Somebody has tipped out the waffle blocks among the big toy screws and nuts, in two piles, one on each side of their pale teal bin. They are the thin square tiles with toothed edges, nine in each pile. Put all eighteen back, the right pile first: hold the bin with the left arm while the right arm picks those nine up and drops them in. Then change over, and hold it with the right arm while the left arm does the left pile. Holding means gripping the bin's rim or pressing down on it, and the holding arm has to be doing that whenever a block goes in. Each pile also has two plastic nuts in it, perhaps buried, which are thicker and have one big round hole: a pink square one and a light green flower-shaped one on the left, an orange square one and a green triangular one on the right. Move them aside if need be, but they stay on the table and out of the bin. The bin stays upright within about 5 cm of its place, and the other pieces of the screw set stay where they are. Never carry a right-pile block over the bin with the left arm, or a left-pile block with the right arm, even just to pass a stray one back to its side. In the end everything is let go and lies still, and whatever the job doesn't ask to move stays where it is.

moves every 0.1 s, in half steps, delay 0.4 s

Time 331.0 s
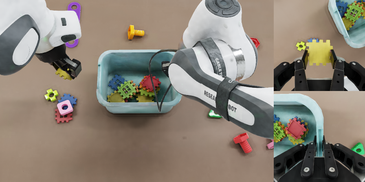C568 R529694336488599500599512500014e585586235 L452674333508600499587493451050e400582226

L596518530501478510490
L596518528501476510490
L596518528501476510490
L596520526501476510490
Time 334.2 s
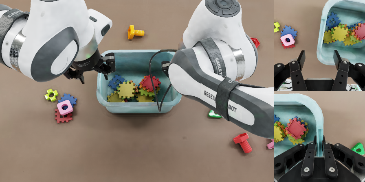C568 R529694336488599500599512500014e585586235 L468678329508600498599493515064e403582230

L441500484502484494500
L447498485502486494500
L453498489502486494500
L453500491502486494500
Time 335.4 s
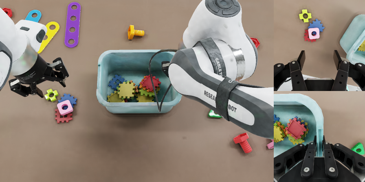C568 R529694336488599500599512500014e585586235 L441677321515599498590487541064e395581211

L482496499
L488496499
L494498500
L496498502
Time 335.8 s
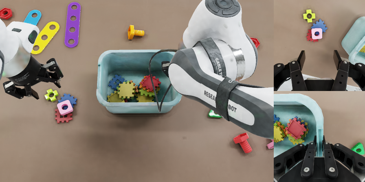C568 R529694336488599500599512500014e585586235 L437677320516599498589486544064e394581209

L498498502
L498498504
L498496504
L498496504
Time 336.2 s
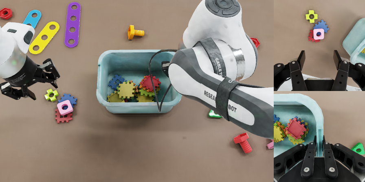C568 R529694336488599500599512500014e585586235 L436677319516599499588486545064e394582208

L500496504
hold
hold
hold
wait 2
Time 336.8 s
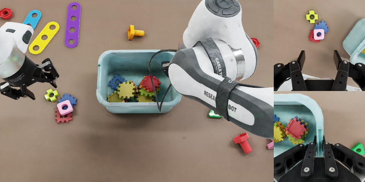C568 R529694336488599500599512500014e585586235 L435677320516599499588486546064e394582208

L508526501498500506500
L516550503497500514500
L522574503495500522500
L526592506494498530500
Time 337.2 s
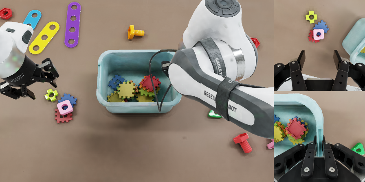C568 R529694336488599500599512500014e585586235 L435677320517599499588485545064e394582208

L523600513494498534500
L521602517494498534500
L513600517494498534500
L509596517494500534500
L505568518496500526500
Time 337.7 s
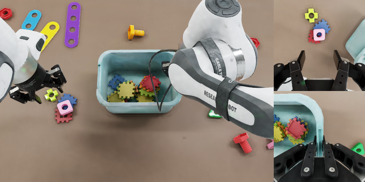C568 R529694336488599500599512500014e585586235 L439684318510599498589492545064e396581211

L505560520497500518500
L501552520499498512500
L497548518501498510500
L497544516502498508500
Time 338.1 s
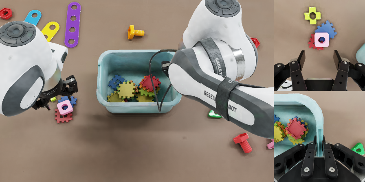C568 R529694336488599500599512500014e585586235 L440698318496600495589506545064e399581221

L495542514502500508500
L493540510502500508500
L493536508501500508500
L491534509501500508500
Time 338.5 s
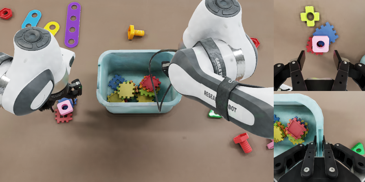C568 R529694336488599500599512500014e585586235 L441704318493600494589509545064e401582227

L491532511501500508500
L491534511503498510500
L491530511503498510500
L493526510502498508500
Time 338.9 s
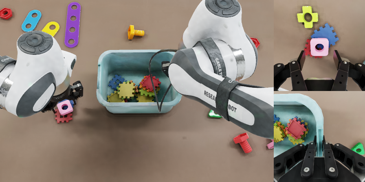C568 R529694336488599500599512500014e585586235 L441708318493600494589509545064e401582229

L493520510501500508500
L493518510501500508500
L493516510501500508500
L493516510501500508500
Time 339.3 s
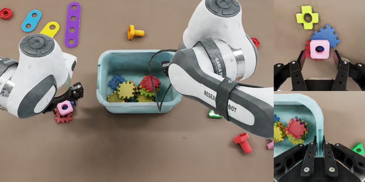C568 R529694336488599500599512500014e585586235 L441711319493600494589509545064e401582231

L497514510500500506500
L501510508
L502504508
L504498506
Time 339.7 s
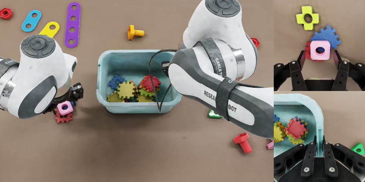C568 R529694336488599500599512500014e585586235 L440711319492599494589510545064e401582232

L502496504
L502496500
L500496498
L498498496
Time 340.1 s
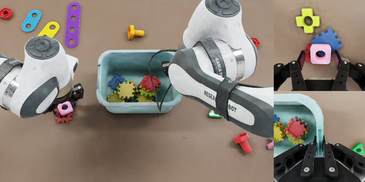C568 R529694336488599500599512500014e585586235 L440714319490599494589512545064e402583234

L498498496
L498498496
L498498496
L498498496
L498498496
L498498496
L498498496
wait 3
L498498498502500500480
L498498498502500500480
L498498498502500500460
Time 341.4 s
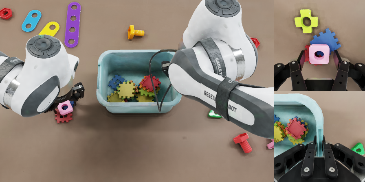C568 R529694336488599500599512500014e585586235 L440713320489599494589512545064e402583234

L498498498502500500475
L498498498502500500479
L498500498502500500480
L498490498500500500480
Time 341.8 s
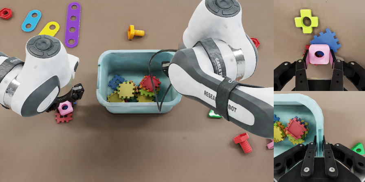C568 R529694336488599500599512500014e585586235 L440713320489599494589512545045e402583234

L500482500500500500480
L498456500
L496436498
L480428497502500498490
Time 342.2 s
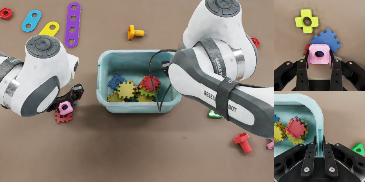C568 R529694336488599500599512500014e585586235 L440713320489599494589512545042e402583234

L468426496506500494490
L447450493507502490490
L431476486507502488490
L429498480505502486490
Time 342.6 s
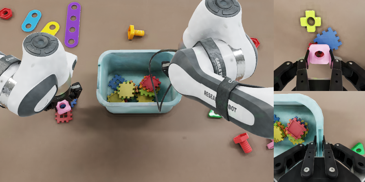C568 R529694336488599500599512500014e585586235 L439708320488599495588513545042e401582230

L441508484505502486490
L455510487505502486490
L477506491503502486490
L488504495503502486490
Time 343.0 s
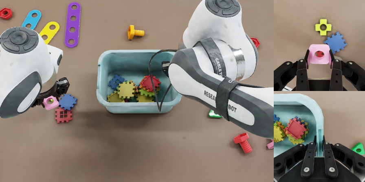C568 R529694336488599500599512500014e585586235 L430700320488599500588510546042e399581221

L490502497503502488490
L490502499503502488490
L490502499503504488490
L490502499503504488490
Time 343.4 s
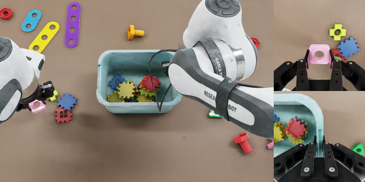C568 R529694336488599500599512500014e585586235 L421701318490600502588507547042e397581215

L492500499503502488490
L492500499503502488490
L496500500503502490490
L502498500501502490490
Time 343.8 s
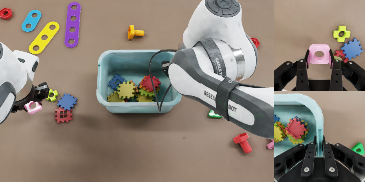C568 R529694336488599500599512500014e585586235 L418702318492600504588506547042e396581213

L506498502501502490490
L508498503501502490490
L510498503501502490490
L510498503501502490490
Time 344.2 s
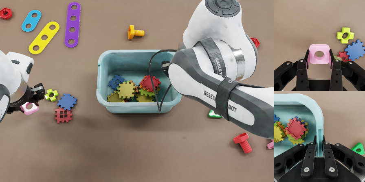C568 R529694336488599500599512500014e585586235 L416702317493600505588504547042e396581212

L506498502499502492490
L504498500
hold
L504500500
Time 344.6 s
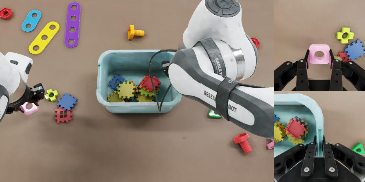C568 R529694336488599500599512500014e585586235 L416702317494600505588503547042e395581211

L504500500
hold
hold
hold
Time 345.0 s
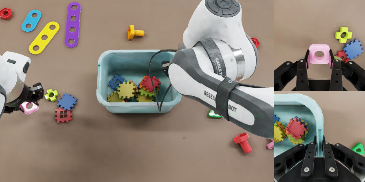C568 R529694336488599500599512500014e585586235 L416702317497600505589500546042e395581211

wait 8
L500518500
L500536500
L500554500
L502568502
L502566504
L502560508
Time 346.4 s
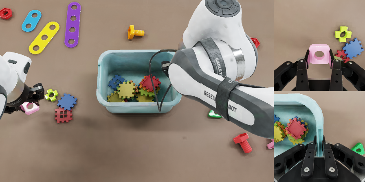C568 R529694336488599500599512500014e585586235 L417702317497600505589500546042e395581211

L503546510
L501536510
L501524508
L501518508
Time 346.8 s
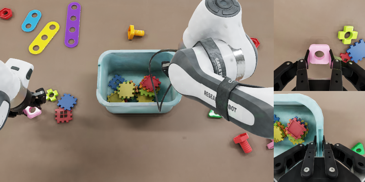C568 R529694336488599500599512500014e585586235 L416709316498600506589499545042e396581214

L499514508500500502516
L499512508502500502516
L499512508500500502516
L498512506500500502509
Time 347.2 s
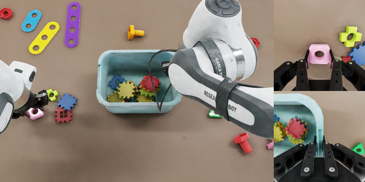C568 R529694336488599500599512500014e585586235 L417713316498600505589499545042e396581218

L498512506
L498510506
L498506504
L496502504
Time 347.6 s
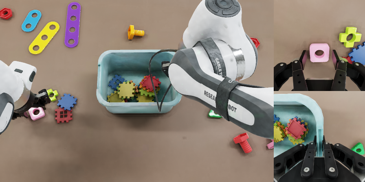C568 R529694336488599500599512500014e585586235 L417713317498600506589499545058e396581218

L496498504
L496494506
L496494504
L496466504
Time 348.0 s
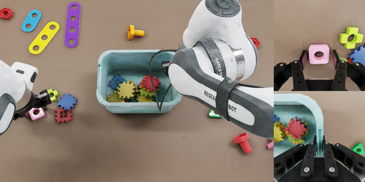C568 R529694336488599500599512500014e585586235 L417715317498600505589499545058e396581220

L498436502500496500500
L504410500498484496519
L510390497497474490519
L522384495497466484518
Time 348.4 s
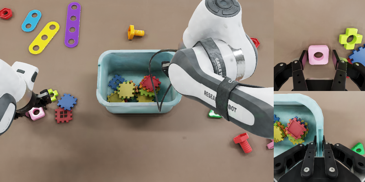C568 R529694336488599500599512500014e585586235 L417715317498600506589499545058e396581220

L532386494495462480505
L544394495493460476500
L554402501493460476500
L566410506490460475500
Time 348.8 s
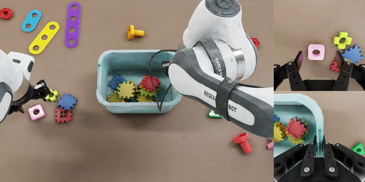C568 R529694336488599500599512500014e585586235 L418705320498600505585499552075e396581216

L575418509488460475500
L585424511486460475500
L591430514486460475500
L573454509489474481500
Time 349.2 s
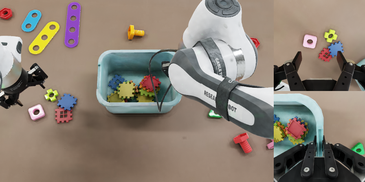C568 R529694336488599500599512500014e585586235 L422690323504600504573494569077e395581211

L550476503489486485500
L534492496491494487500
L526498492491498489500
L523498489493500488500
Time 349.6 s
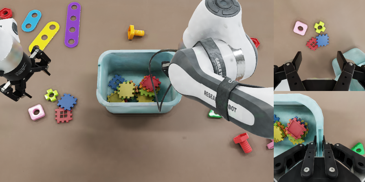C568 R529694336488599500599512500014e585586235 L431679326511599503556491582077e396581211

L521496489493500488500
L517494491496502492500
L512496493498502494500
L506496498
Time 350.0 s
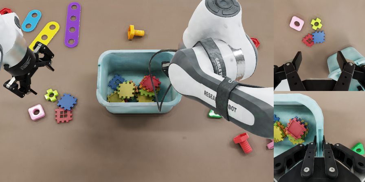C568 R529694336488599500599512500014e585586235 L434677327513599502552491585077e396581213

L504500498
hold
hold
hold
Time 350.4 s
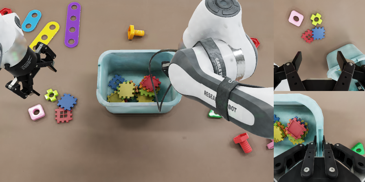C568 R529694336488599500599512500014e585586235 L436677326517599500551491586077e396581213

hold
hold
L506528500497500508500
L512554499495502514500
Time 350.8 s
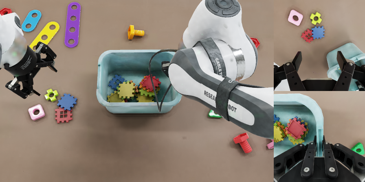C568 R529694336488599500599512500014e585586235 L436677326518598500552491585077e396581213

L516578501491502521500
L516594505492500527500
L515598511494498530500
L515596515496498530500
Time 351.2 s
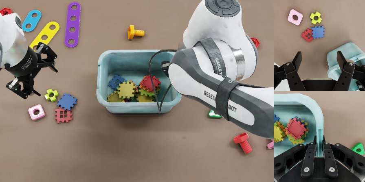C568 R529694336488599500599512500014e585586235 L437678326517598499552492585077e396581214

L511592517496500530500
L509588517496500530500
L503588516499500522500
L501588516503500514500
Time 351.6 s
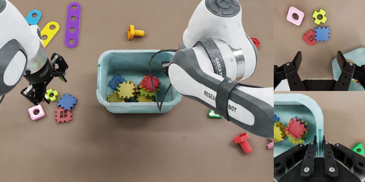C568 R529694336488599500599512500014e585586235 L440690323508599492554502584077e398581223

L497578514505498510500
L491566511506498508500
L490552507506498508500
L488542505508500507500
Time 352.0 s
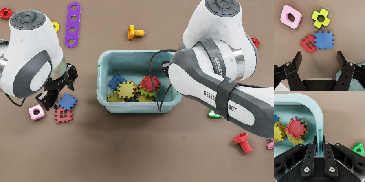C568 R529694336488599500599512500014e585586235 L442704323497599487554512584077e401583234

L488526507508500507500
L491514509508500507500
L493504510508500507494
L493498514508500507494
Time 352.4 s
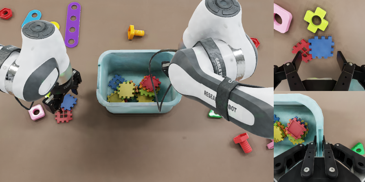C568 R529694336488599500599512500014e585586235 L442714324497599486553514584077e402585241

L495498514508500505494
L495498514508500505500
L495498512508500505494
L495498512508500505494
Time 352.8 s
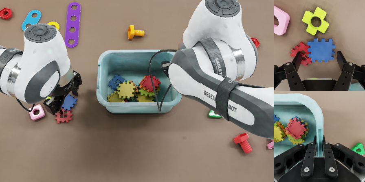C568 R529694336488599500599512500014e585586235 L442716324496599486553514584074e403585242

L495498512508500505488
L495498512508500505494
L495498508506498506471
L498498504504498504476
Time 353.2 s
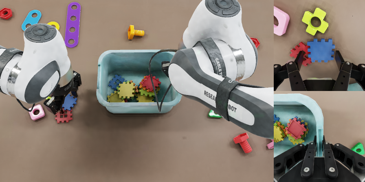C568 R529694336488599500599512500014e585586235 L442716324496599486553514584068e403585242

L498498500502500502477
L498500498500500502486
L496490498500500500486
L496480498500500500486
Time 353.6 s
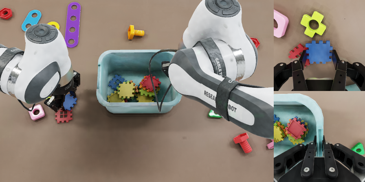C568 R529694336488599500599512500014e585586235 L442716325494599489553512584054e403585242

L494440498502500496490
L492402499504500494490
L484368497505500486490
L481350491505500478490
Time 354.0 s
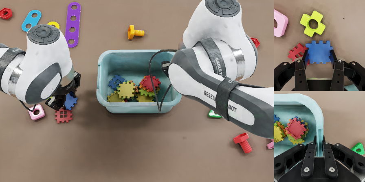C568 R529694336488599500599512500014e585586235 L442716325494599490553512584050e403585242

L477346485506500472490
L475350484508500467490
L477356481508502467490
L479362479508502465490
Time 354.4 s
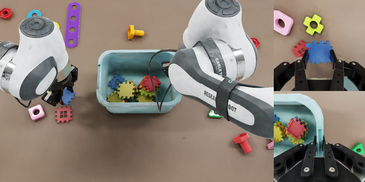C568 R529694336488599500599512500014e585586235 L441706327495600493552508585050e401583235

L489404479504502474490
L499444480501504480490
L507476482497504486490
L513496483495506488490
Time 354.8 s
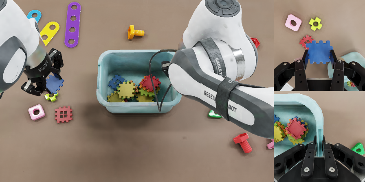C568 R529694336488599500599512500014e585586235 L437684328507600499552497586050e398581221

L511500483495504488490
L513498485495504488490
L507496488496504492490
L501496492498502494490
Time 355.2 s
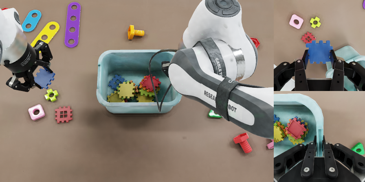C568 R529694336488599500599512500014e585586235 L435674328513599502551491586050e396581213

L500494496
L500494498
L500494498
L500496498
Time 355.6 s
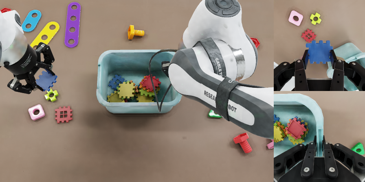C568 R529694336488599500599512500014e585586235 L436675326516599500552491585050e396581213

hold
hold
hold
hold
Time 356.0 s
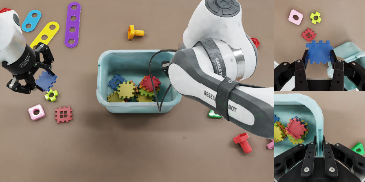C568 R529694336488599500599512500014e585586235 L436675326518598500552491585050e396581213

hold
L528504504498496504490
L555506509498490506490
L581508515499486508490
L598510524499484510490
L602512536499482510490
L603516544499482512490
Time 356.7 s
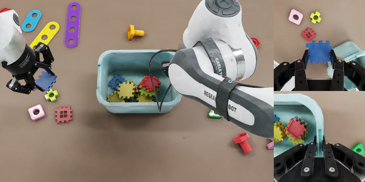C568 R529694336488599500599512500014e585586235 L437674325518598500552491585050e396581212

L599520548499482514490
L599520550499484514490
L601520550499484514490
L603520550501484512490
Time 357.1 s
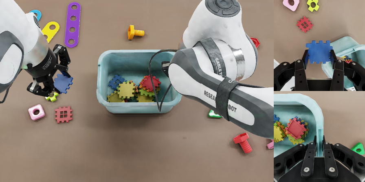C568 R529694336488599500599512500014e585586235 L450674324515599500545493589050e399581215

L603520548501484512490
L603518546501484514490
L603520546501482514490
L605520544499482514490
